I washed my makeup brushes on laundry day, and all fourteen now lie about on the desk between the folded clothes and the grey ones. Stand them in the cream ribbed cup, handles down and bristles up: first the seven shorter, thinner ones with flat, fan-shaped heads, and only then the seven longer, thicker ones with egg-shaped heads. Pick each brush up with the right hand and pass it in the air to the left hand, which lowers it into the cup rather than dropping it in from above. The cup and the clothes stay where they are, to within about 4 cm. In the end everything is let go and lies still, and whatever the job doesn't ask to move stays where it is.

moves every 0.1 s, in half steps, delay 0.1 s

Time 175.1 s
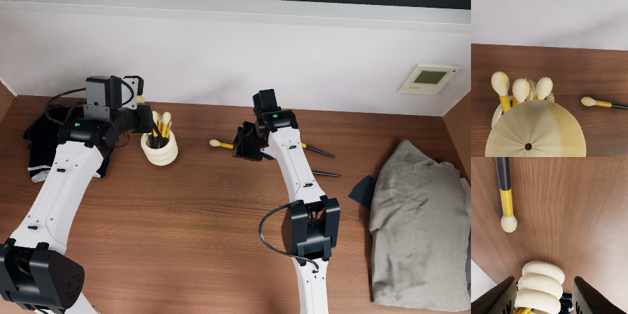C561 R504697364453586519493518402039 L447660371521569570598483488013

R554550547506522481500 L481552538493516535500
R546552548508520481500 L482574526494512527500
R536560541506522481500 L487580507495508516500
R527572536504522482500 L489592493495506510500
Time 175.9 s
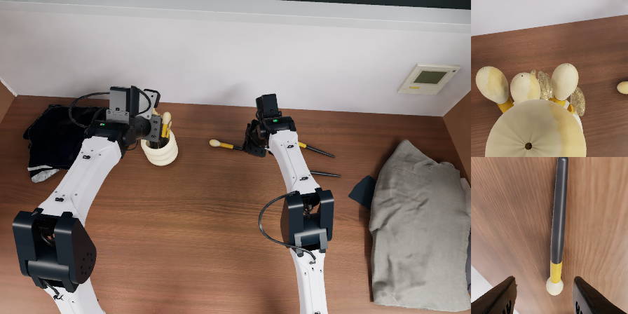C561 R512712378468588534479528406039 L446681376515575565598499479013

R498550500495504492500 L495538486
R498540502497504492500 L495534486
R498536502497502494500 L495528486
R498528504499502494500 L497522488
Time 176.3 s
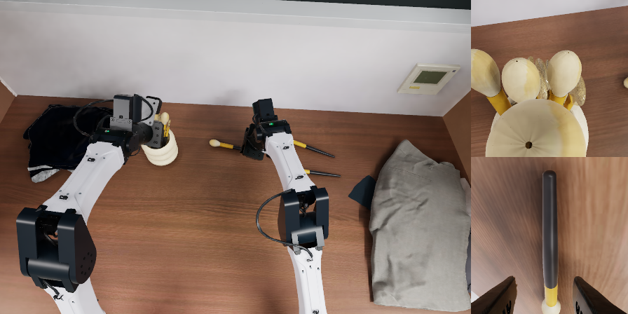C561 R512718378470590532478526406039 L445687376515575565598499479013

R499516506 L497514488
R497510508504502496500 L495514490
R497510508504502496500 L495518490
R497514508 L495522488
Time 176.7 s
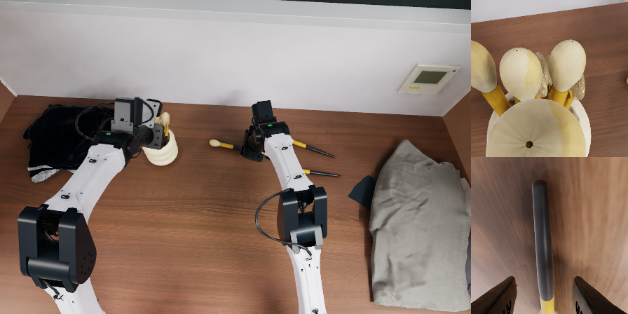C561 R511720378470590532477526406039 L445689375514575565598499479013

R497516506 L497524488
R499514506 L497520488
R498510504501500494500 L497512490
R501508506503500494500 L495510490
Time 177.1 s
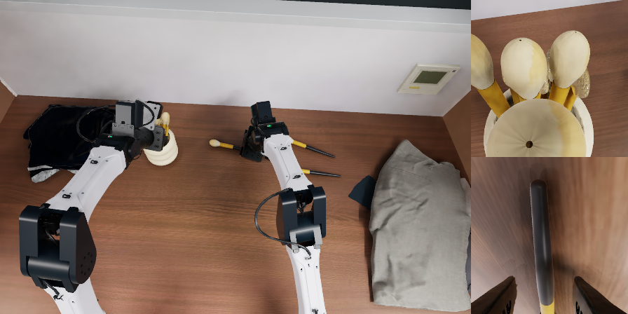C561 R511721378470590532477526406039 L445691375514575565598499479013

R500508504501500494500 L495510490
R500510502 L497510490
R500508502 L497510490
R500506500 L497506492
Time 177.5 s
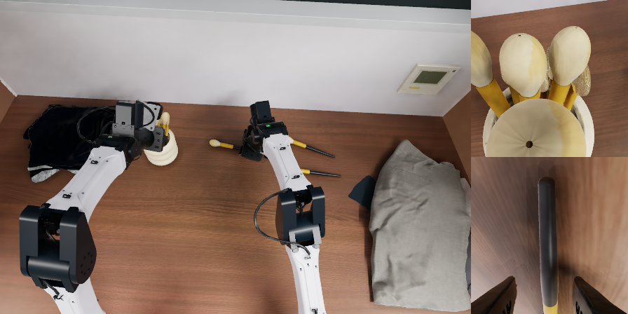C561 R511722379471590533478527406039 L445692375514575564598500479013

L498500496
L498496498
L500494498
L500492500
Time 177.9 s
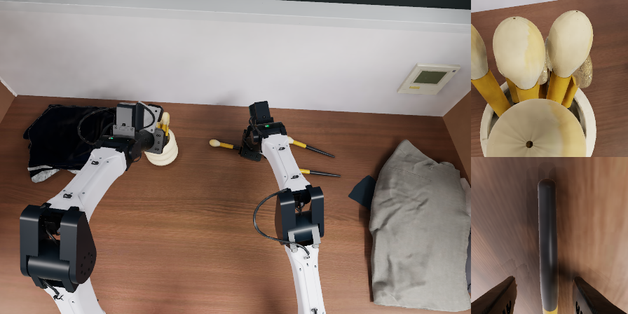C561 R511722379473590533478527406039 L445693374514576563598500478013

L500492500
L500490500
L500492500
L500492500
L500492500
L500492500
L500494500
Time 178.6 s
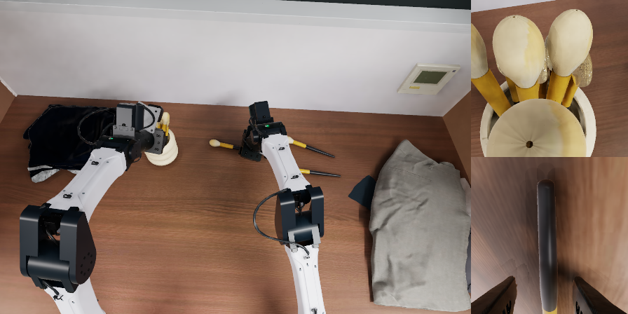C561 R511722379473590533478527406039 L445693374514576564598500478013

hold
hold
hold
hold
R500506498500500500461 L500500500500500500515
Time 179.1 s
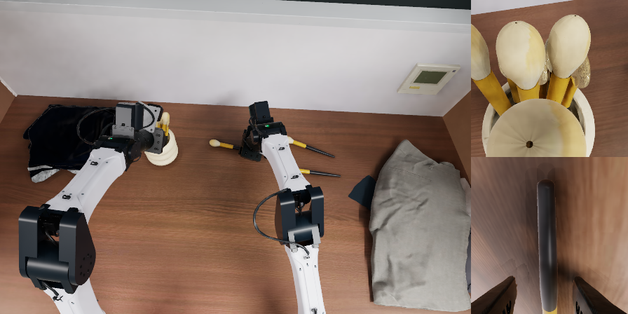C561 R511722379473590533478527406039 L445692374514576564598500478013

R500510498500500500461 L500500500500500500515
R500508498500500500485 L498490496500500500509
R502508496500500500490 L497482490
R501510494498500500490 L496464480
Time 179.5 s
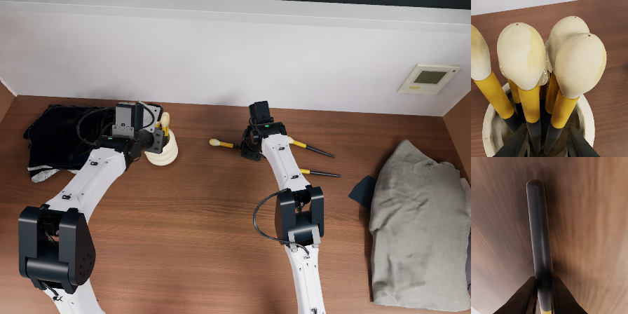C561 R511722380472590533478528407011 L445692374514575564598500478026

R501512492498500500490 L494454472500500498500
R501494492 L493444466505496488500
R501476490 L495442462508492475500
R499450486495496506490 L502448456507490465507
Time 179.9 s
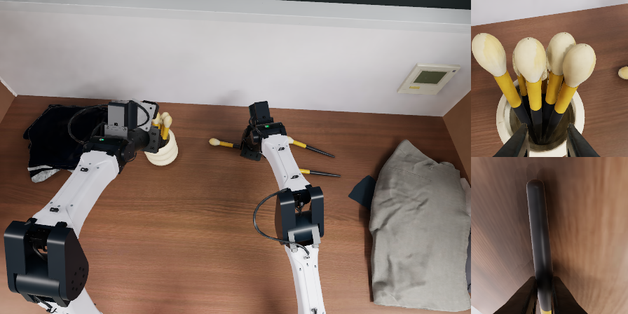C561 R511722380472590534478528407011 L444683369515573567598499479026

R495422484493490515490 L514450453508490459507
R485402491500486526490 L532466447506492455511
R477400494507484534490 L543478444504492453509
R480414476499482536490 L553496443500494454513
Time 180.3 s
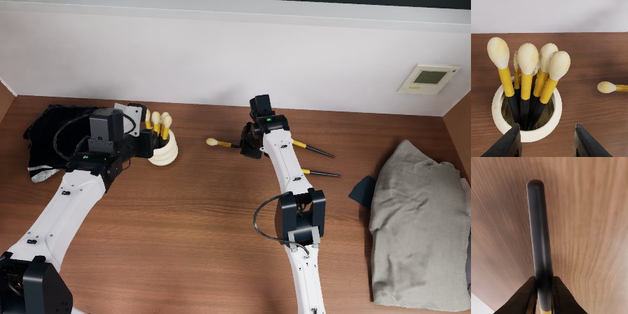C561 R509715376468591527481522404011 L445674363522564573598486482036

R483400467499482538490 L561508442500494452509
R477382466501482540490 L571516444498496452513
R471366462504480542490 L573520441496498452509
R466366455504478542490 L569520444494498452511
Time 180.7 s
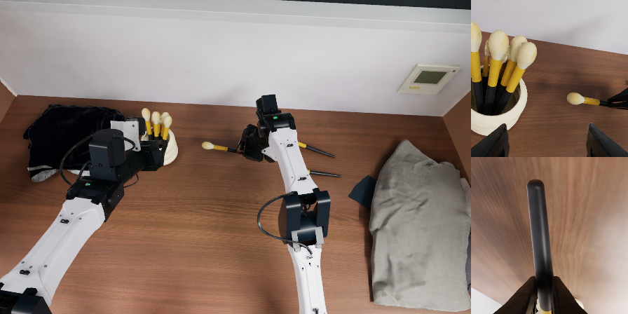C561 R506710369451586515487510401011 L453671353533551579592465484055

R464370455506478542490 L569520442494498452507
R463378449504478542490 L567520444494498452500
R467388445502478542490 L565520444492500453500
R476410458503484532490 L545522462489500465500
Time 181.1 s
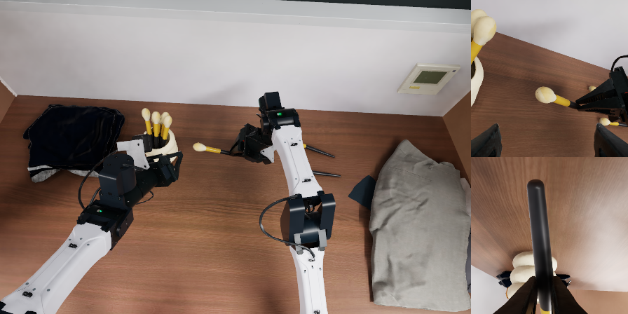C561 R500699361436577505496504400011 L463671344543538581582445482063

R478424460503488530490 L540522470487500471500
R482432459502490528490 L540520478490500473500
R482430459504490526490 L542520478492502475500
R483428467506492526490 L536520481492500479500
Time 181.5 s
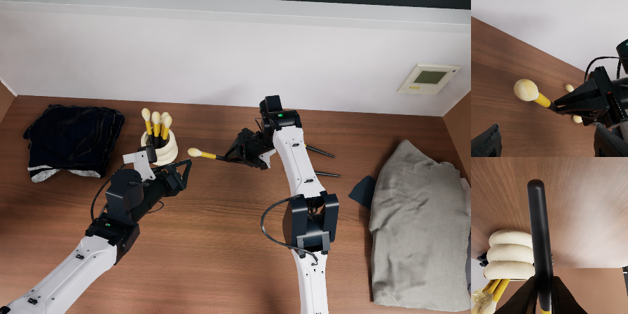C561 R497696354428569497502498400011 L469672339550531581572433482063

R484432473508492523490 L529522491490500483500
R486436477508494519490 L522524502491500485500
R488440479508494517490 L519526510491500487500
R490442479508496517490 L521538510487500489500
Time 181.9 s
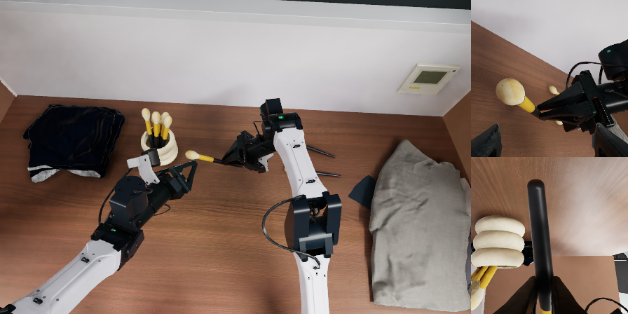C561 R495693351423564494506497400011 L473670338553524581565427480063

R490442479508496517490 L525544510485502491500
R490442477506496518490 L525542510487502491500
R492442483507496515490 L521538508489502493500
R493444489509498513490 L516536505490502497500
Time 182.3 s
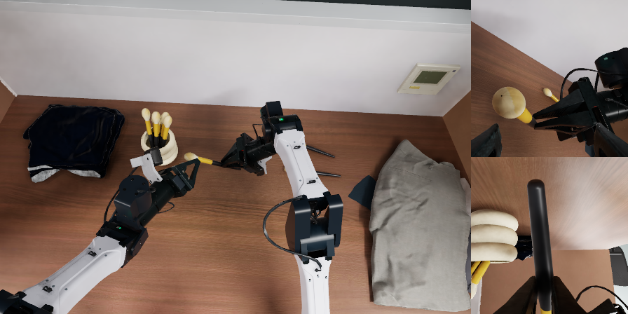C561 R494693349421561492507496400011 L475671340554522581561423480063

R495446490509498509490 L512534501488502499500
R495448492509500509490 L512534501488502501500
R497448492509500509490 L512534501490502501500
R497448492507500509490 L512534501490502501500
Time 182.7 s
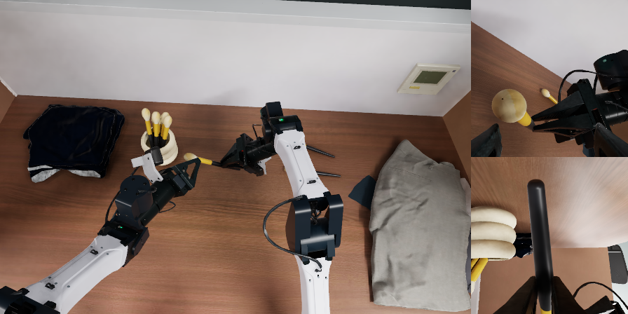C561 R494692348420560492508497400011 L475671340554522581560422481063

R497452494507500507490 L508526501492502501500
R498470498505500506490 L504514500
R500490498 L502506500
hold
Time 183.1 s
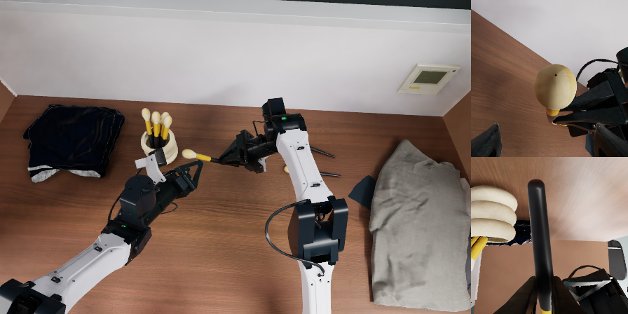C561 R493685347418557494508501400011 L477675340555525580560422483063

R502504500
R502504502
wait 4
L511502513
L520504524
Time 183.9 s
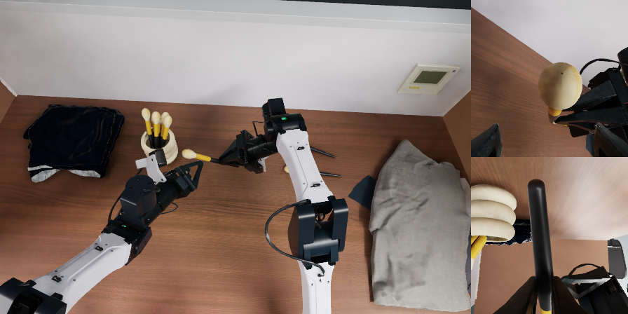C561 R493685347418556494508501400011 L477676340555526580560422484063

L523498532
L517476531506498497500
L515466531510498497500
L513468529510498497500
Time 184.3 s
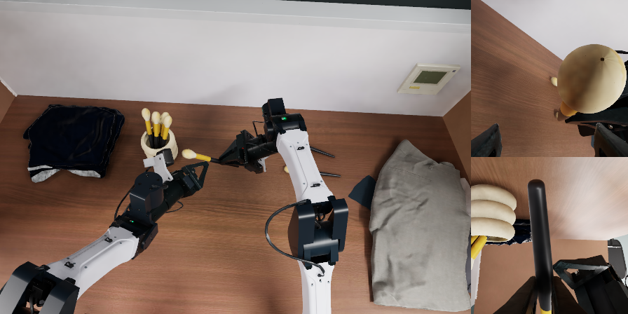C561 R493685347418556494508501400011 L480680342555529578561422486063

L513474529508498497500
L512476527508498497500
L512474527508498497500
L512472527508498497500
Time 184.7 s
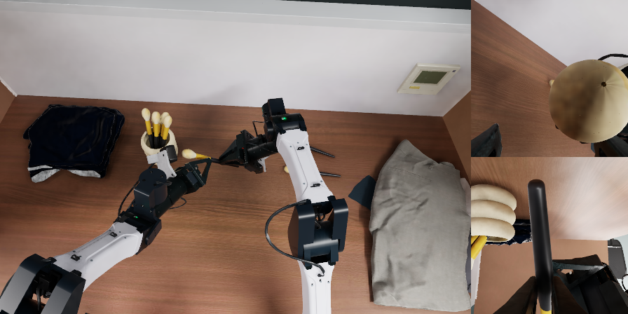C561 R493685347418556494508501400011 L482681345555529578561422485063

L512472527508496497500
L508472521508496497500
L506472518508498497500
L501472516508498497500
